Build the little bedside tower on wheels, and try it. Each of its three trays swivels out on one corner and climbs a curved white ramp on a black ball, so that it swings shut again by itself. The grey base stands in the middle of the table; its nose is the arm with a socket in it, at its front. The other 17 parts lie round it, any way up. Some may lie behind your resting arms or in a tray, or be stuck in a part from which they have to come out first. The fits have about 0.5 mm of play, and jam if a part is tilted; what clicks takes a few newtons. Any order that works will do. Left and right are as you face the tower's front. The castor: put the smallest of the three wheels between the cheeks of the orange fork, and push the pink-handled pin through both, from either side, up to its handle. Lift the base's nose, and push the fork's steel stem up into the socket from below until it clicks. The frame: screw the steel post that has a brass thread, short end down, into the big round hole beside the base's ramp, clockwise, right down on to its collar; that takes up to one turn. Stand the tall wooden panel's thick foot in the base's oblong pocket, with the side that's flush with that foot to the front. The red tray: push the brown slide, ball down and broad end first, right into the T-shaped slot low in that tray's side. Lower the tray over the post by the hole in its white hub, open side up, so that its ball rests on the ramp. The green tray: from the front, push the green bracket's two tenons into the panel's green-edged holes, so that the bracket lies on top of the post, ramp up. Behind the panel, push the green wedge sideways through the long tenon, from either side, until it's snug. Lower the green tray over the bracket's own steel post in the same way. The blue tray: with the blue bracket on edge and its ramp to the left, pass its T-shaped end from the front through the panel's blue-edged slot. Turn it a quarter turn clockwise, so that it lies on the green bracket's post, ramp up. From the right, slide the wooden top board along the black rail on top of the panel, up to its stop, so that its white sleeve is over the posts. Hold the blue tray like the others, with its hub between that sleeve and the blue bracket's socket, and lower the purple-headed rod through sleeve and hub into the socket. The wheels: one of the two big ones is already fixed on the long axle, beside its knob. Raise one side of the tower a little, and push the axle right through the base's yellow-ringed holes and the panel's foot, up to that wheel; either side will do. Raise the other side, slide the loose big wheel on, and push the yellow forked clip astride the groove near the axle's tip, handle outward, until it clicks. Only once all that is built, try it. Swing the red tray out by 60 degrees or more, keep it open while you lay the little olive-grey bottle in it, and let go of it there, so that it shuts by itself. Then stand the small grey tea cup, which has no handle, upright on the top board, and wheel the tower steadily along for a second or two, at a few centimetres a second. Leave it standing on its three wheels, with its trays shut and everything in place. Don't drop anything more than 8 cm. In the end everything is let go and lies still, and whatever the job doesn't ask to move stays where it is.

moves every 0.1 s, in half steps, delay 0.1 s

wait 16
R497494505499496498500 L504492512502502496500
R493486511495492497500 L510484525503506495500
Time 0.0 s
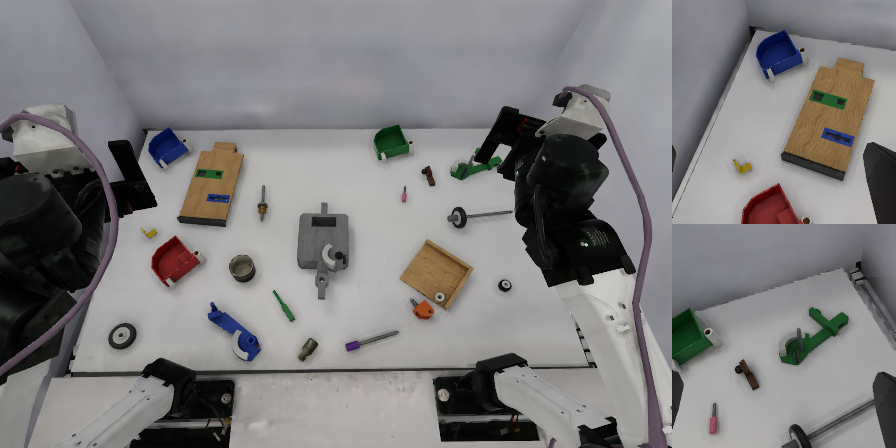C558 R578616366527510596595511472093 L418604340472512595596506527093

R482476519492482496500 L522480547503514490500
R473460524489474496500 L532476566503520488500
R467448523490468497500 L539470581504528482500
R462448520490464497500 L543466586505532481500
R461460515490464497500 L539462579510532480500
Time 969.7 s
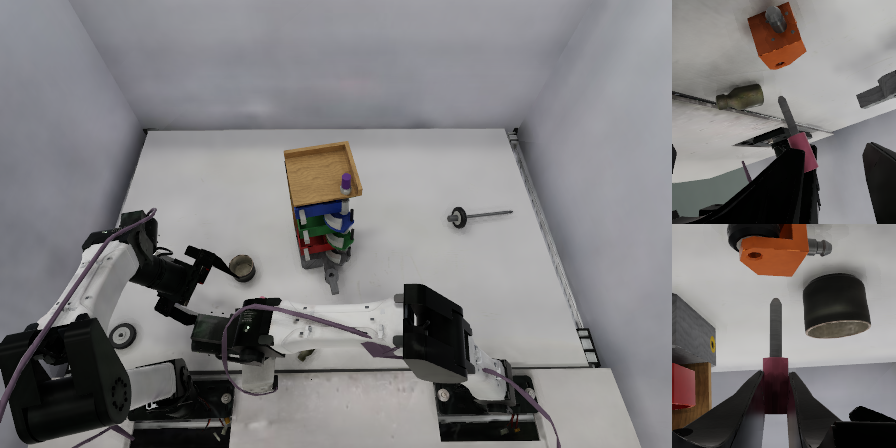C558 R464691321489589544401493488011 L444690325551586507537471588092

R513514500501498489490
R513514500501498489490
R513514500501498489490
R513514500501498489490
R513514500501498489490
R513514500501498489490
R517520499501498489490
R517524499501498489490
R517522499501498492490
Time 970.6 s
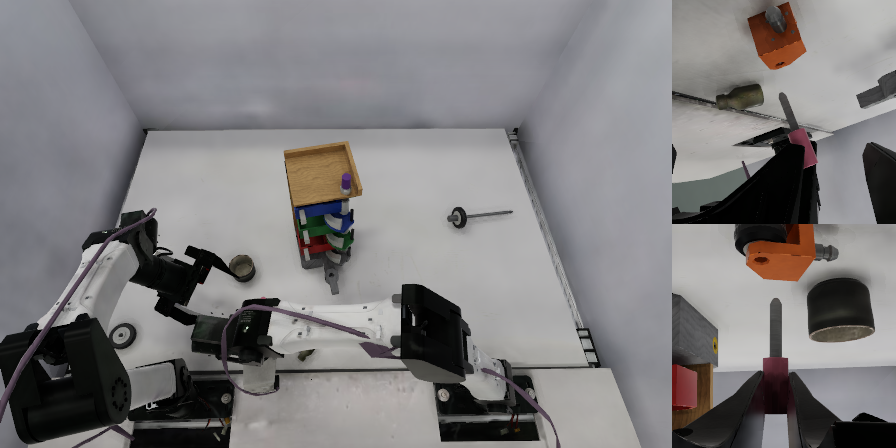C558 R464692321491589544401495488011 L444690325551586507537471588092

R519522498501498494490
R516518498
R503502498
R490484500
R490482500
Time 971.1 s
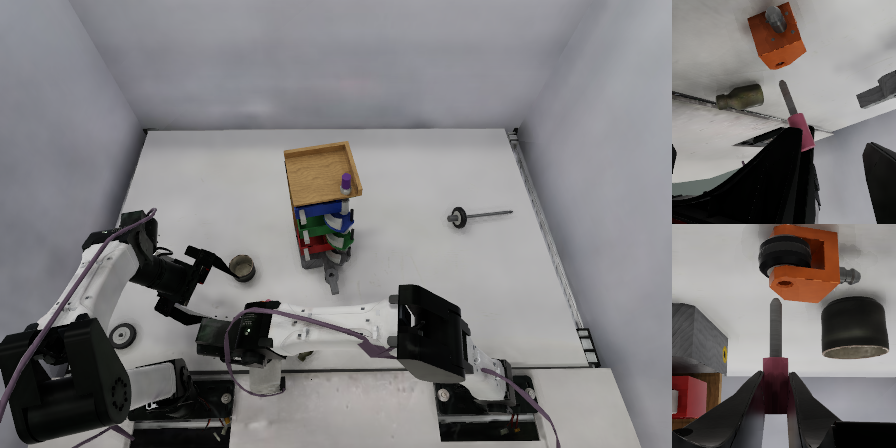C558 R467695321494590544401499488011 L444690325551586507537471588092

R490484500
R497492500
hold
hold
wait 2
R499496498
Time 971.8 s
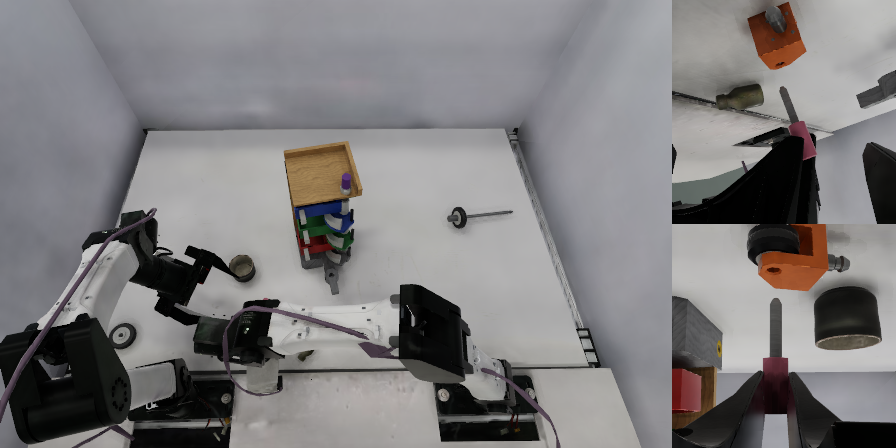C558 R466693321493589544401498487011 L444690325551586507537471588092

R499496498
hold
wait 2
R500504500504500499490
R498510501507502499490
R500516503510504500490
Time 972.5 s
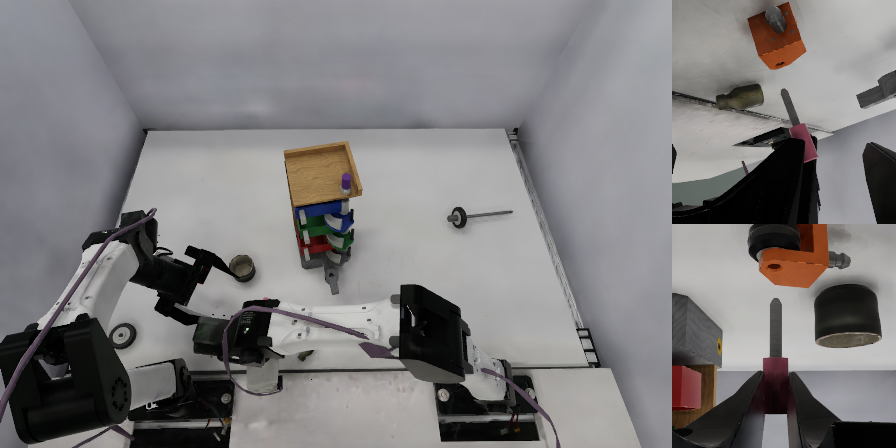C558 R466693321493589545401498487011 L444690325551586507537471588092

R501522504510504500490
R501522504508504501490
R501518504504506502490
R504518502504506502490
R504518502
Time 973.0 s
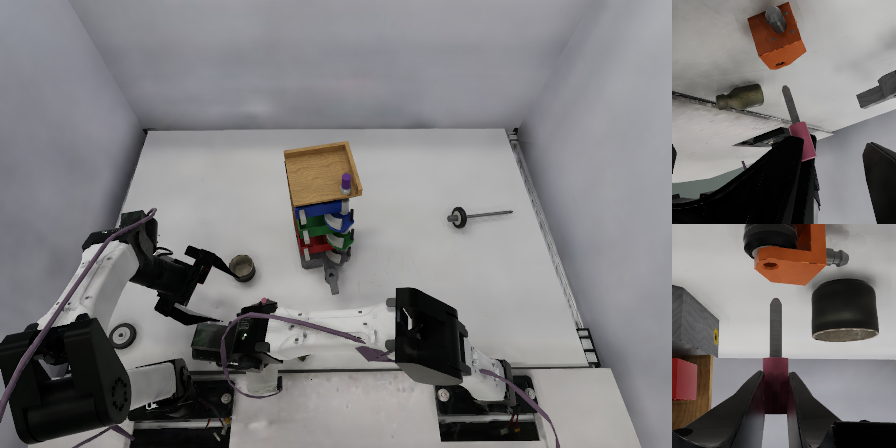C558 R465693321493587549401500487011 L444690325551586507537471588092

R504516502
R504516502
R506518501
R506518501
R506518501
R506518501
R506518501
R506518501
R506518501
R508526501
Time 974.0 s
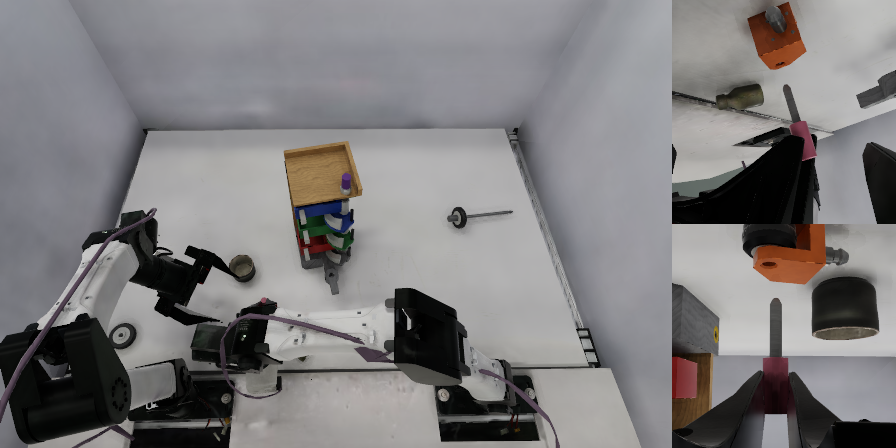C558 R465693322493586550401499487011 L444690325551586507537471588092

R508530501
R507528499
R501516502
R500508500
R498496501
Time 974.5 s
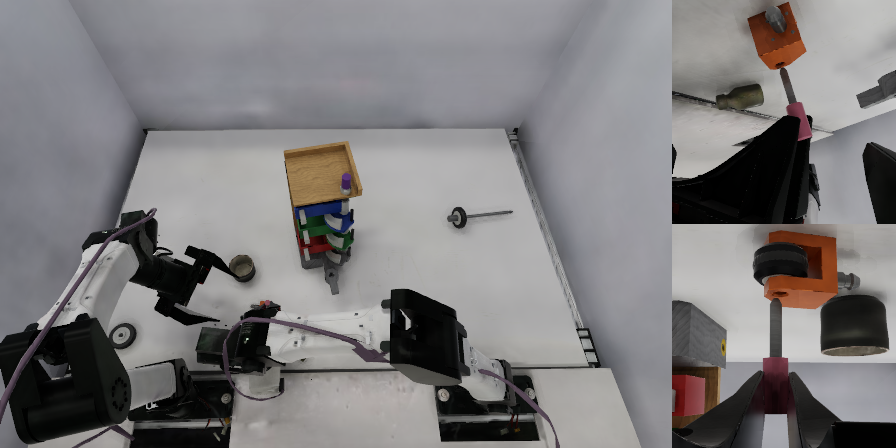C558 R466697322494586550401500488011 L444690325551586507537471588092

R497488500
R497488500
R497488500
R497488500
R497490500
R498490501
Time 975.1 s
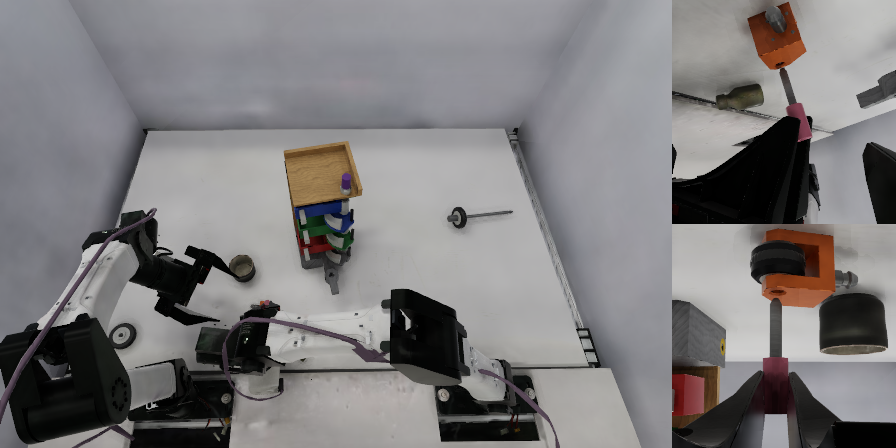C558 R466697322494586550401499489011 L444690325551586507537471588092

R498492501
R500494500
R498492501
R498492501
R498492501
R498494501
R498494501
R498494501
R500496500
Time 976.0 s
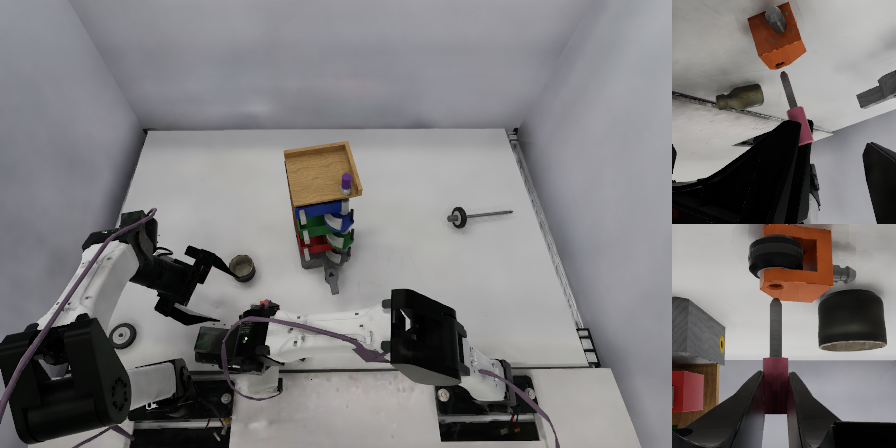C558 R466696322494586550401499489011 L444690325551586507537471588092

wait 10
R500502500
R498506501
R498508501
R498512501
R497514500
R498516501
R498518501
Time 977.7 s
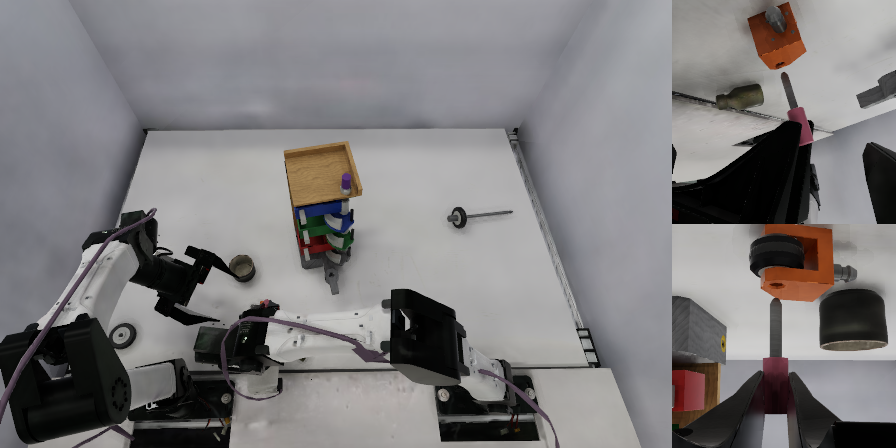C558 R466696322494586550401500489011 L444690325551586507537471588092

R497520500
R497522500
R500524500
R502524499
R503520500
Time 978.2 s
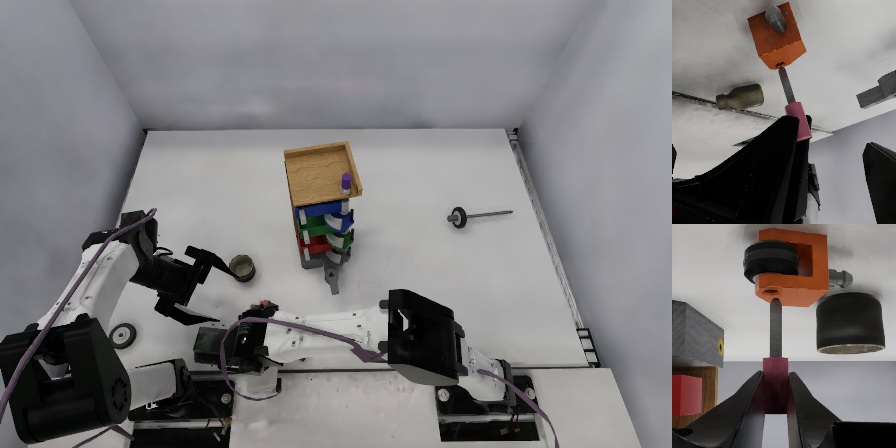C558 R465697322493586550401499489011 L444690325551586507537471588092

R504520499
R507520499
R507520499
R507520499
R507520499
R504520499
R507520499
R506518498
R507518499
R507518499
R506518501
R507512499
R506506498
R506500498
R507494499
R506494501
R504494499
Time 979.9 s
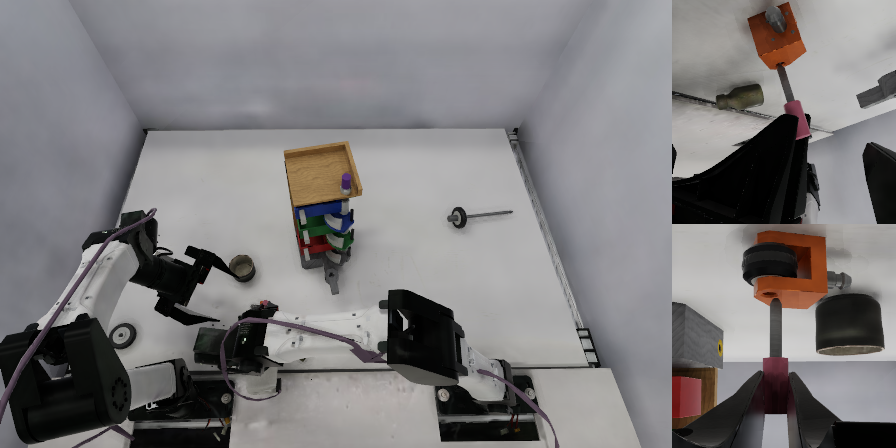C558 R465697322494586550401499489011 L444690325551586507537471588092

R503494500
R500494500
R500494500
R500494500
R500494500
R500494500
R500494500
R500494500
R500494500
R500496500
R500496500
R500496500
R500496500
R500496500
R500496500
R500498500
R500500500
R500502500
R500506500
R500508500
R500510500
R500514500
R500518500
R500522500
R503526500
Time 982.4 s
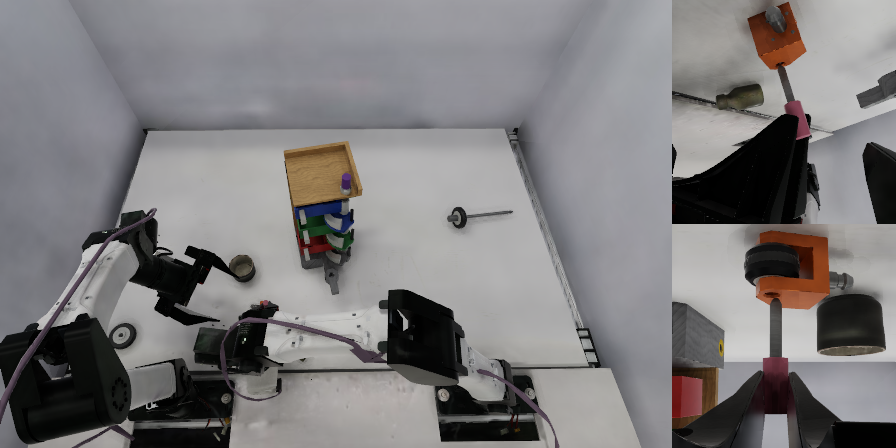C558 R465697322494586550401499489011 L444690325551586507537471588092

R503524500
R503522500
R503520500
R502520499
R502520499
R502520499
R503520500
R503520500
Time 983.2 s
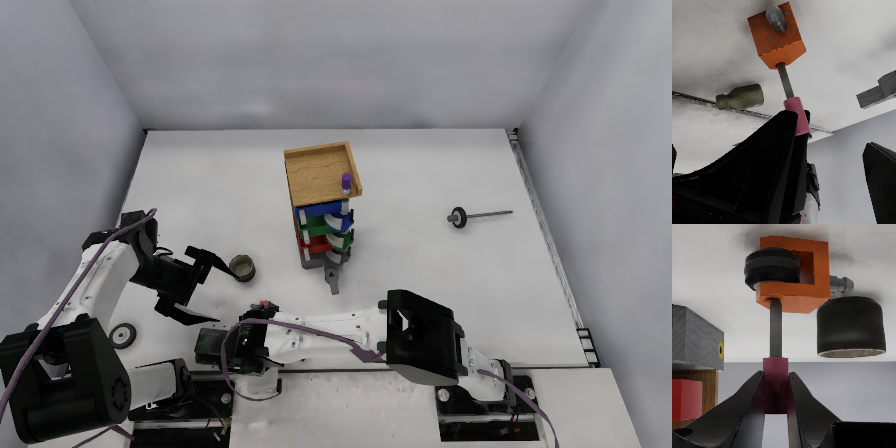C558 R465698322493586550401499489011 L444690325551586507537471588092

R502520499
R502516499
R502516499
R502516499
R502516499
R502516499
R502516499
R502516499
R502516499
R502516499
R502516499
R502512499
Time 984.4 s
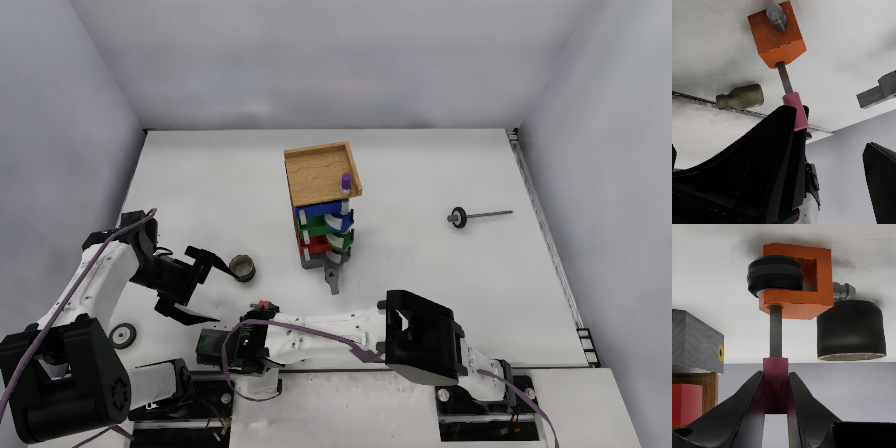C558 R465699322493586550401498489011 L444690325551586507537471588092

R502510499
R502510499
R502510499
R502510499
R502510499
R502510499
R502508499
R502508499
R502508499
R502504499
hold
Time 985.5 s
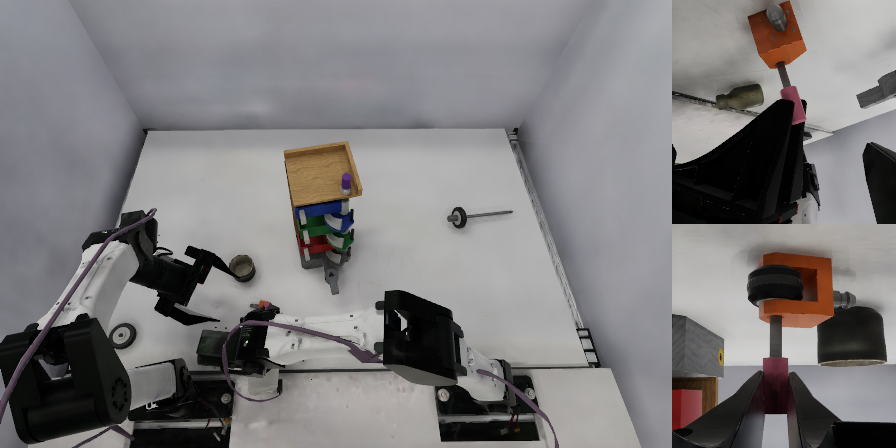C558 R465700322493586550401499489011 L444690325551586507537471588092

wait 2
R502504499498502494490
R500504497497504492490
R500508497494504492490
R499502498492502496490
R502498499492502499490
R503498498491500505490
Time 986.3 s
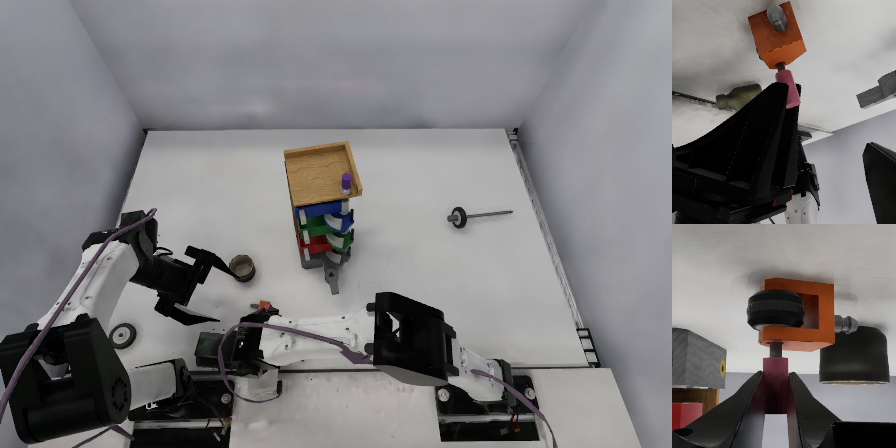C558 R465703322497587550401502490011 L444690325551586507537471588092

R503504495494500505490
R507508492
R504504492498500501490
R502504493499500498490
R502508493496502495490
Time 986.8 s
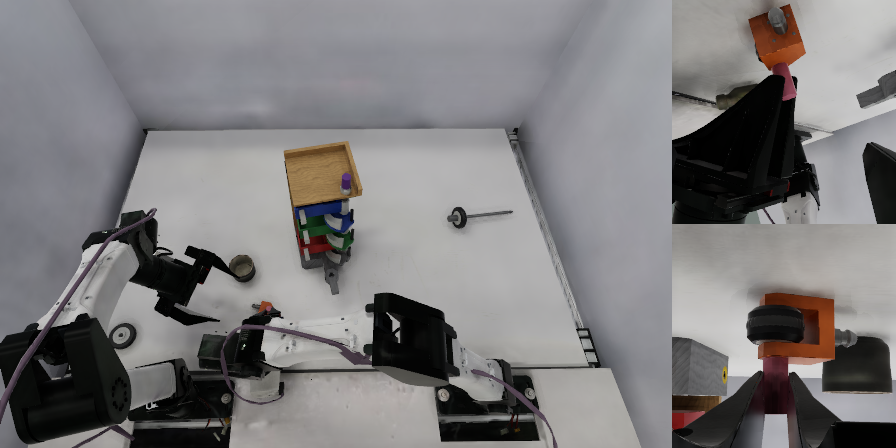C558 R466705321497587550401502490011 L444690325551586507537471588092

R501510494495502494490
R502512496492502493490
R500512497489500496490
R502516496487500500490
R503518495487500503490
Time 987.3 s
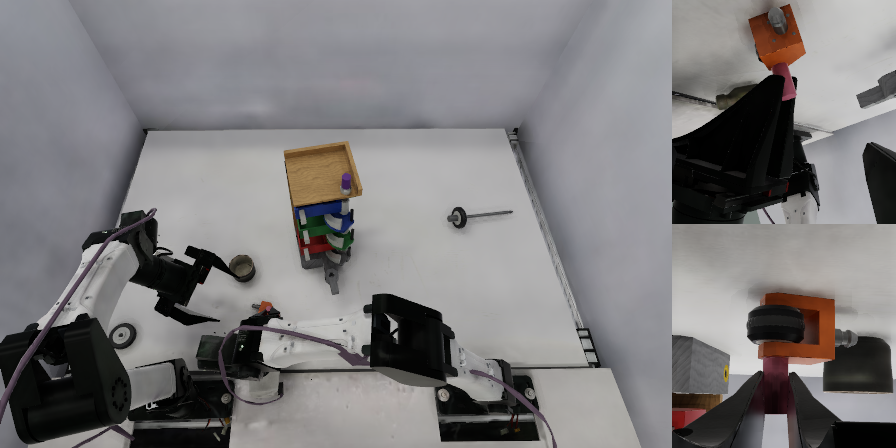C558 R466705321498586550401503490011 L444690325551586507537471588092

R504518492490498503490
R504518492492498503490
R503518490493498501490
R501516492492498496490
R501512494490500497490
R498508497492500499490
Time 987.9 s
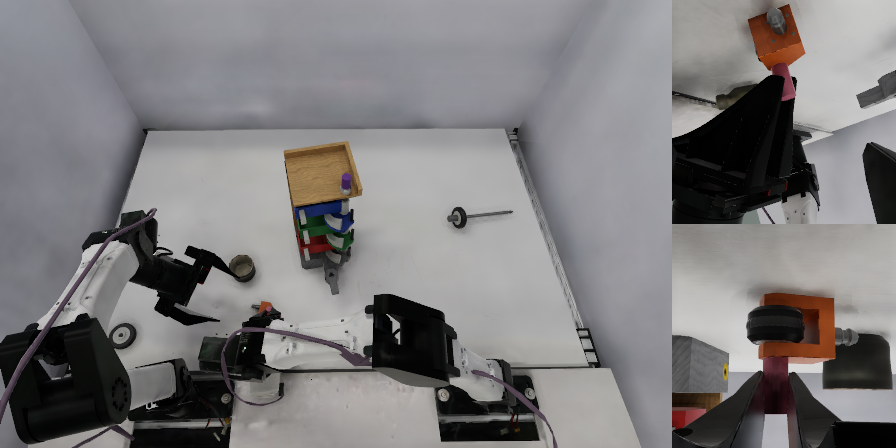C558 R466705321496586551401501490011 L444690325551586507537471588092

R496504498494500499490
R496500498
R494496499496500501490
R494494502497500502490
R493494501
R493494501
R494494502
R494494502
R494494502
R493494501
R494494502
R494494502
R494494502
R494494502
R493494501
R493494501
R493494501
R497494500
R500494500500500500490
R500494500500500500518
R500494500500500500518
R501494502500500500516
R501494502
R501494502
R500494500
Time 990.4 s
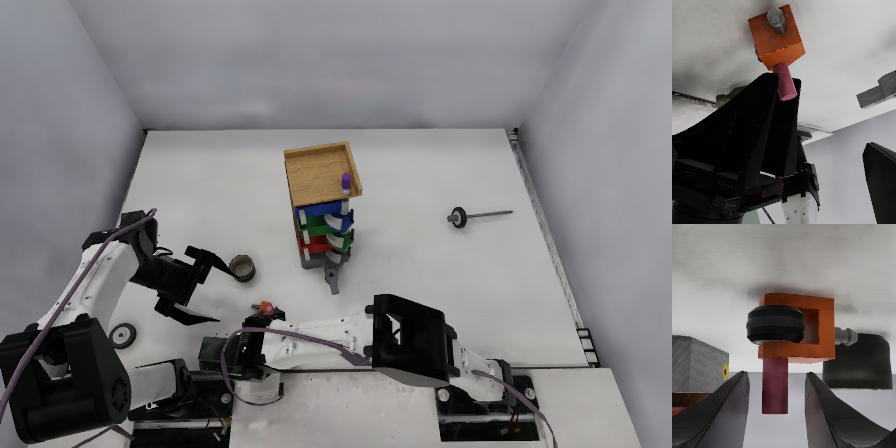C558 R466705321496586551401501490028 L444690325551586507537471588092

R500494500
R500494500
R501494502
R501494502
R500494500
R500494500
R500494500
R500494500
R500494500
R500494500
R500494500
R498494501
R498494501
R498494501
R503478490500500500500
R507464479499500498500
R518438471494502499500
R526416465489506506500
R544418478486510511514
R558424500484514518514
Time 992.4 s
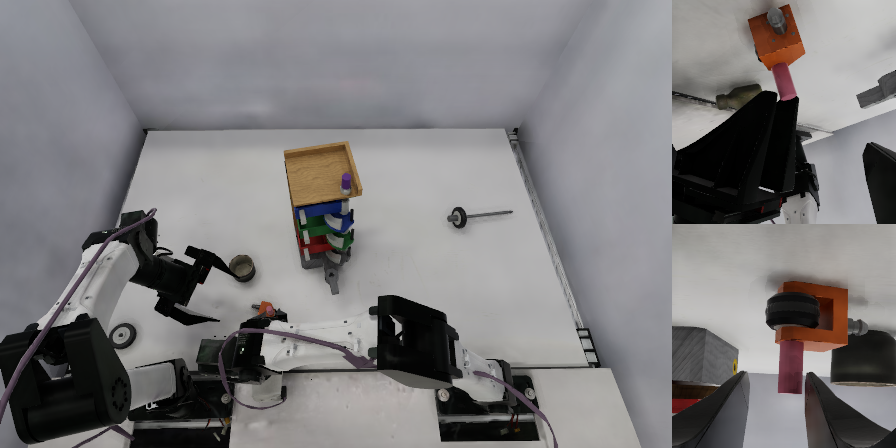C558 R468703319499587550401505491028 L444690325551586507537471588092

R572440520485518520510
R585466530482520516500
R588476530481522518505
R584476523480520523505
R580468514480520529500
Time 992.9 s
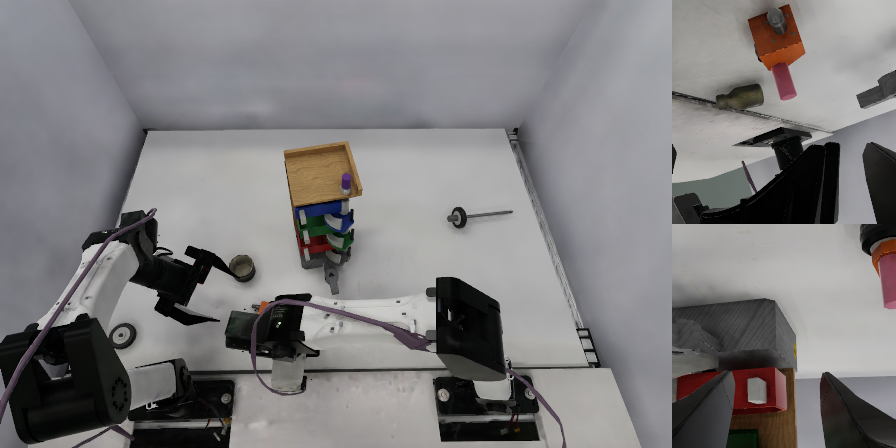C558 R483692322497591540400497501044 L444690325551586507537471588092

R552470508485514527500
R550476509487516528500
R556486509486516531500
R567494511485518530500
R566484529487524536500
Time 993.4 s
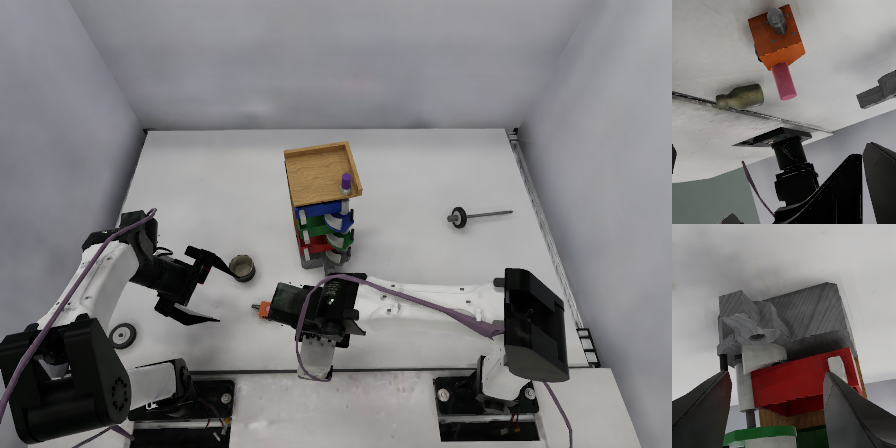C558 R498687324490594532402485512046 L444690325551586507537471588092

R553478545491526540500
R538488541493522533500
R534496550496524531500
R527498557499524531500
R527500560501524530500
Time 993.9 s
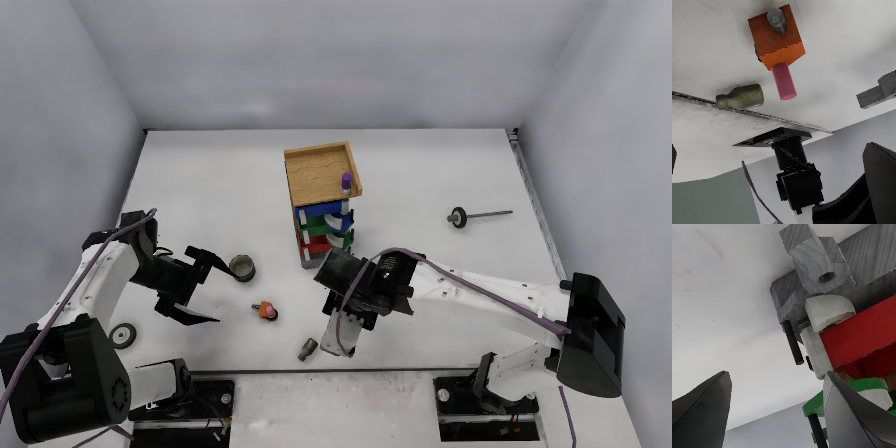C558 R510684332480593531409471528046 L444690325551586507537471588092

R536496566502528532500
R537494563505526532500
R540496560505524532500
R546498561506526531500
R546498561509524531500
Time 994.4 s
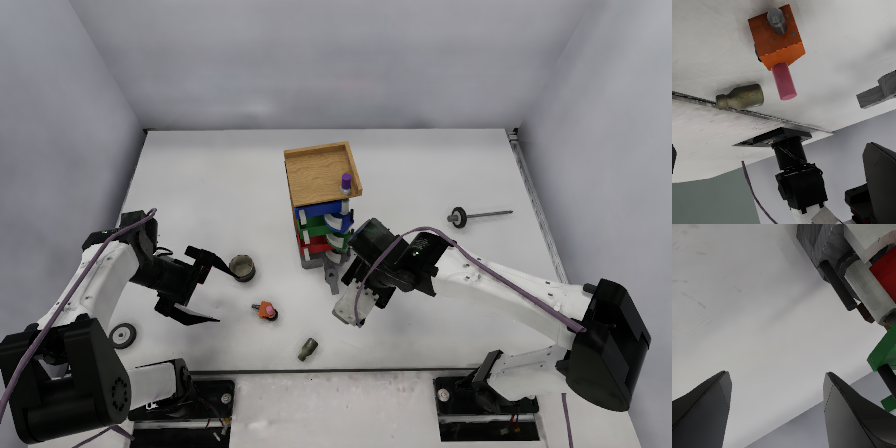C558 R521685344475590535421460546046 L444690325551586507537471588092

R544498559509524531500
R547500560508524529500
R547500562508524529500
R548504561508524529500
R552506556509524528500
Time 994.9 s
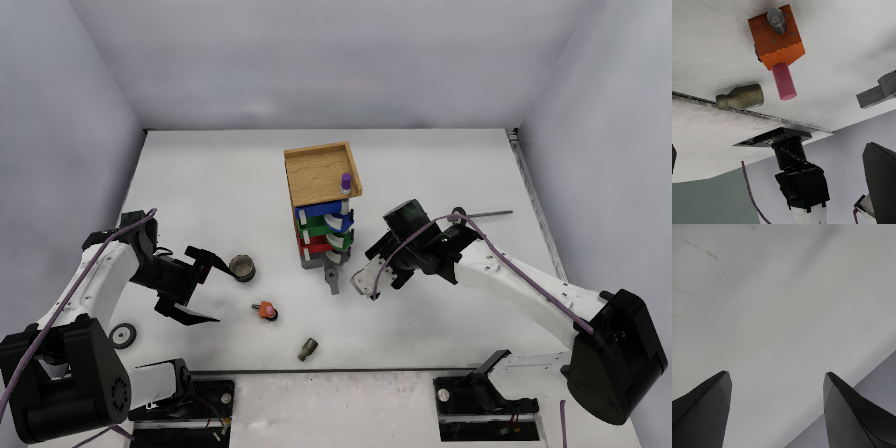C558 R535687355472587542438451561046 L444690325551586507537471588092

R555506553509522528500
R558502551509522528500
R562500550512524529500
R563498544514522527500
R563500542514522524500
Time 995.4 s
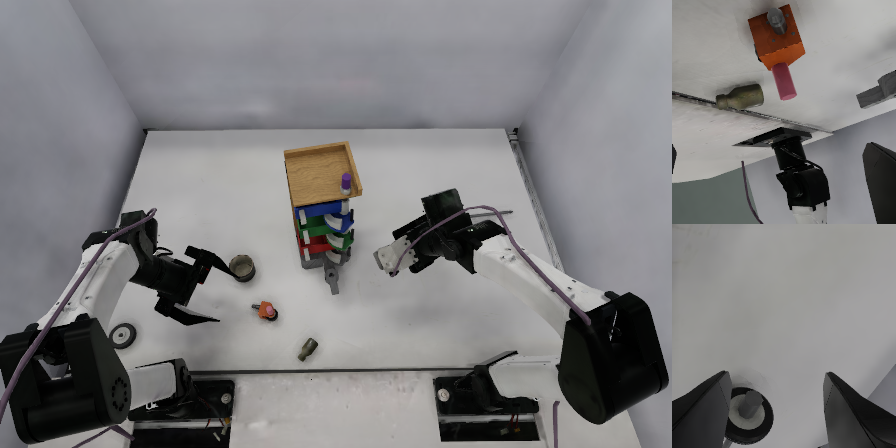C558 R550691364472583548457444571046 L444690325551586507537471588092

R540494532513514520500
R542492531516514520500
R549496527516516520500
R568500525516522523500
R554494523515518519500
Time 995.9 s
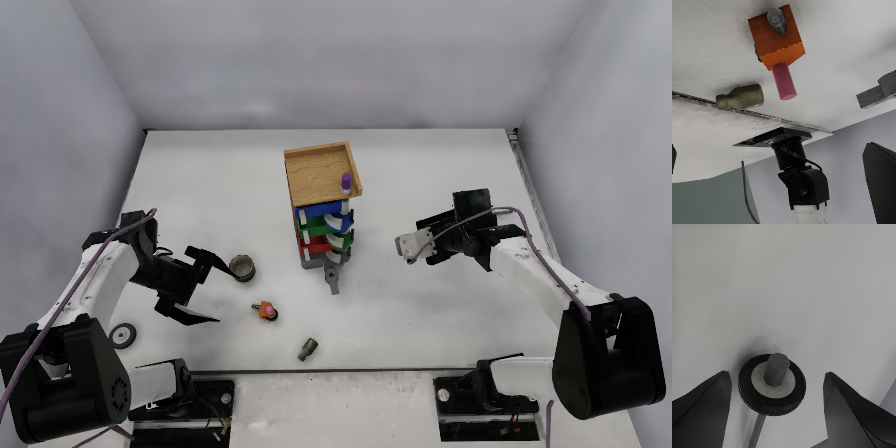C558 R563693368472579554474440575046 L444690325551586507537471588092

R544492524518514519500
R537494524518512516500
R540500522516512518500
R539502520515514516500
R523500520513508513500
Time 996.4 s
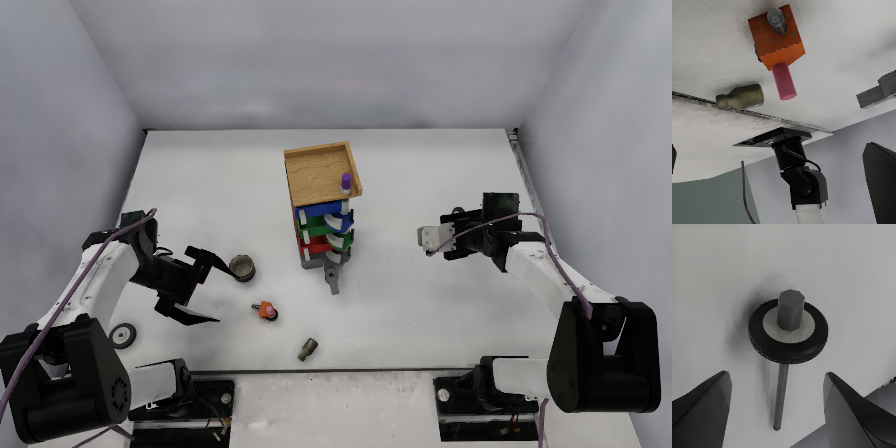C558 R576694370475575561488435575046 L444690325551586507537471588092

R506510521511504511500
R495514522509500508500
R490516523509500508500
R490514523508500507500
R489512521508500507500
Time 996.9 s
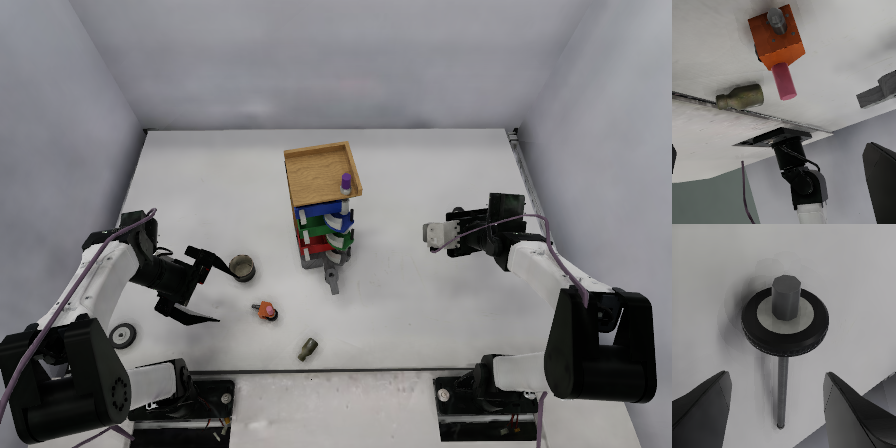C558 R578696373475573564491433574046 L444690325551586507537471588092

R490512520508500507500
R490510520508502507500
R491506517508500507500
R491502515508500507500
R490498510509500505500
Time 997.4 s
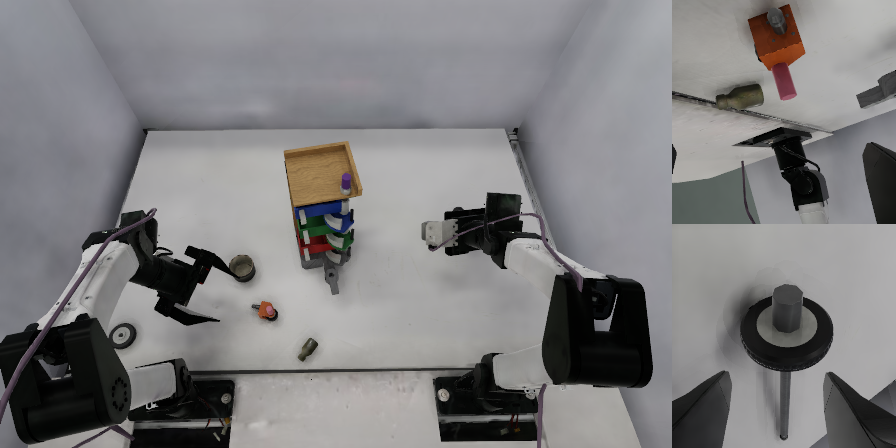C558 R578698375475573564493433574046 L444690325551586507537471588092

R490496510509500505500
R491498507507500505500
R489500506507500505500
R489500506507498505500
R491500505507498505500
R491500505507498505500
R491500505505498503500
R491500505507498505500
R491500505507498505500
R491500505505498503500
R491500505507498505500
R483530498501498507500
R477556493496498508500
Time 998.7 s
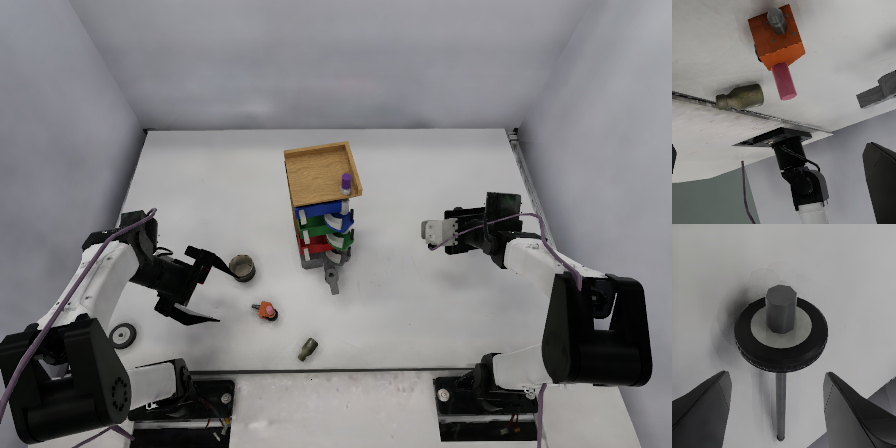C558 R578698376475572565493432573046 L444690325551586507537471588092

R474568490493500508500
R476544514501500507500
R483508539512500506500
R490486551518502504500
R489484554518502504500
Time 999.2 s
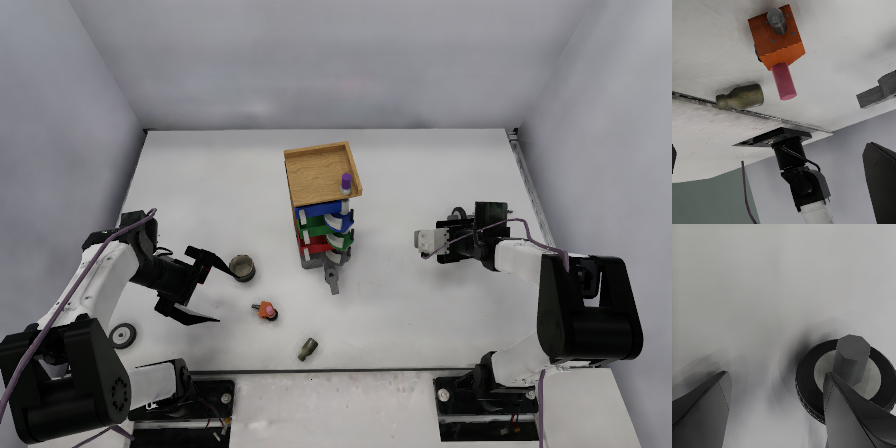C558 R575709374473576559494437577046 L444690325551586507537471588092

R488490550515502503500
R489492541514502504500
R490496533511502504500
R493498526508502504500
R492498522507502502500
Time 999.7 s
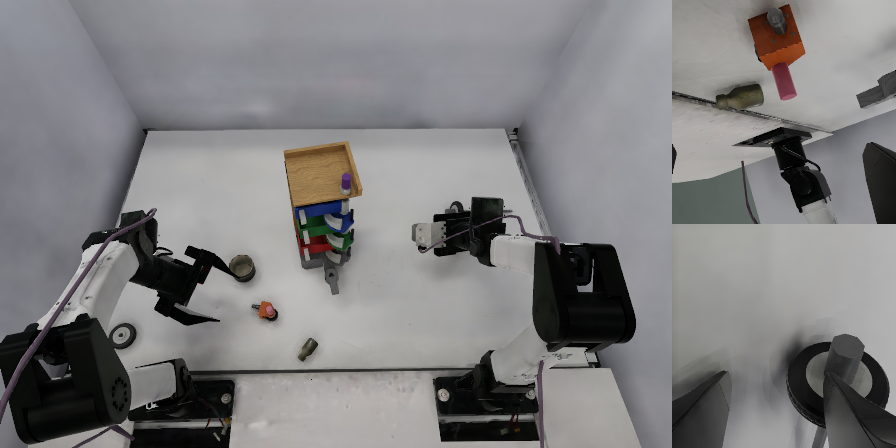C558 R574709380472573563494433574046 L444690325551586507537471588092

R492500516
R498490520507502499500
R505480526509502498500
R504480525509502498500
R503480523507502499500
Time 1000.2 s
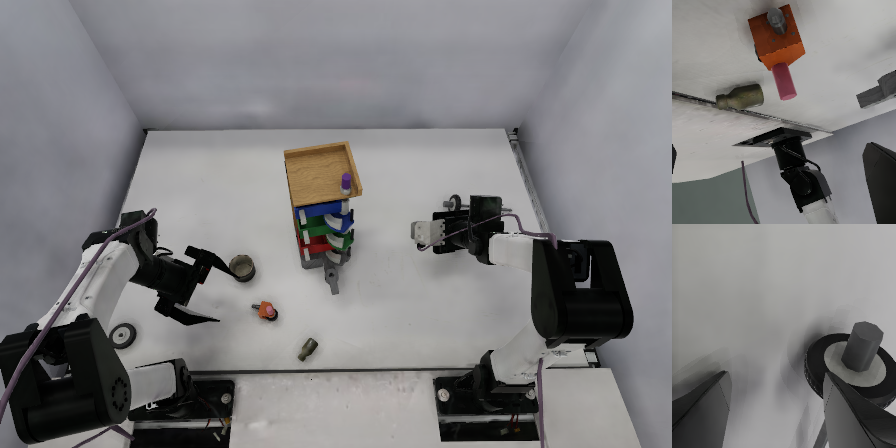C558 R574708381473572564494433574046 L444690325551586507537471588092

R501486517507502499500
R501488514
R501488514506500501500
R500488513
R500488513506500501500
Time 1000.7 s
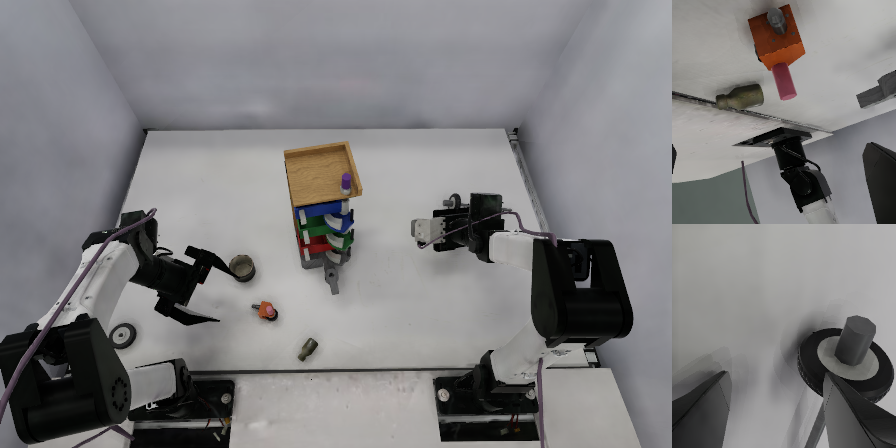C558 R575707382474572564494432573046 L444690325551586507537471588092

R498488514506500501500
R498488514507500499500
R500488516508500501500
R500486516508500501500
R500486516508500501500
R498486517508500501500
R497486522508500501500
R497484528510500503500
R497486528507500502500
R496488524504500502500
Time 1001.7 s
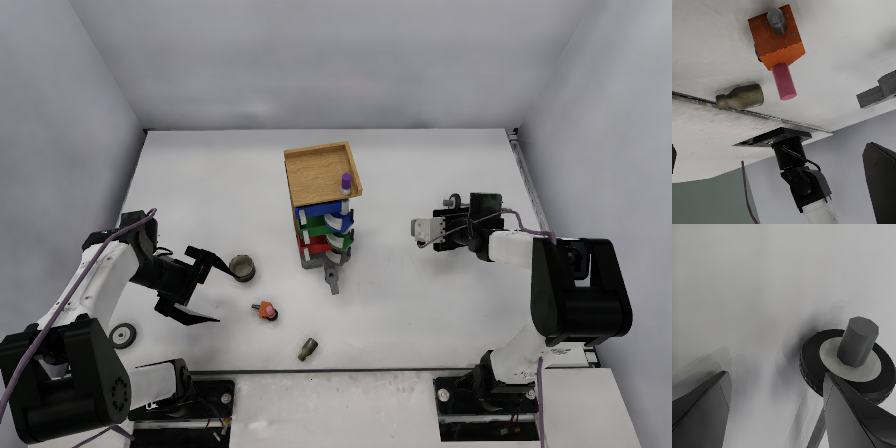C558 R575708382474572564494433574046 L444690325551586507537471588092

R496488518
R496492514
R497490512506500501479
R498484514508500501479
R498484514508500501461
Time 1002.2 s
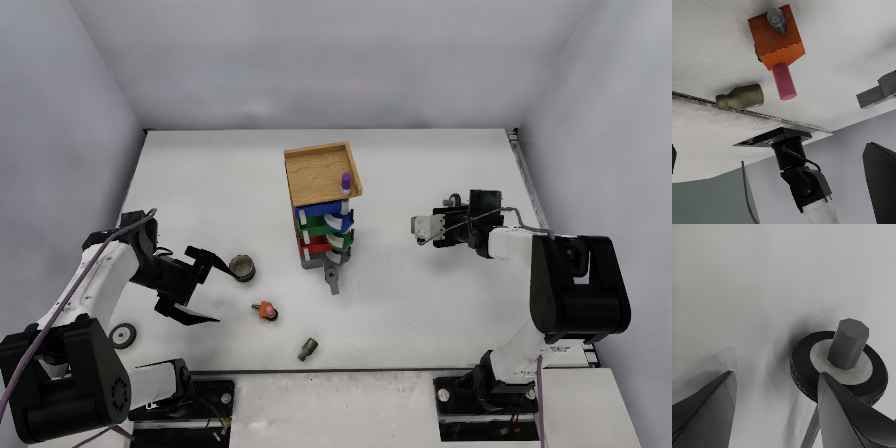C558 R575707384474572564494433574033 L444690325551586507537471588092

R498484514508500501474
R498484514508500501486
R498484514508500501500
R498484514508500501500
R498484514508500501500
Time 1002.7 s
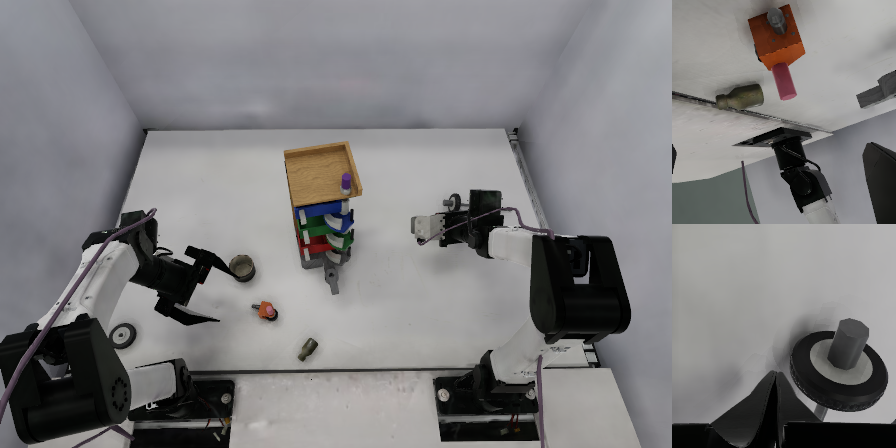C558 R575707384474572564494433574000 L444690325551586507537471588092

R497464512508500501500
R497448505508500501500
R497436500506500501500
R498432491
R504440486498502501500
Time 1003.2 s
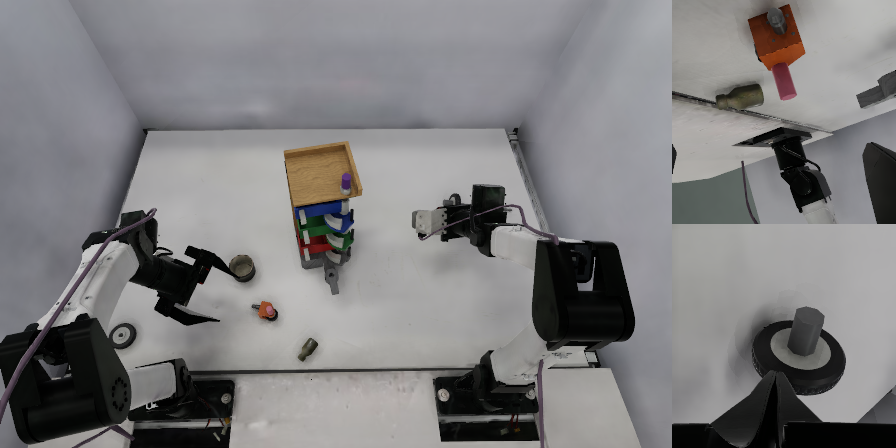C558 R575700386474568568494428570000 L444690325551586507537471588092

R511454479494504502500
R510478477491504502500
R507494479491502502500
R502508483488502501500
R496512485490500500500
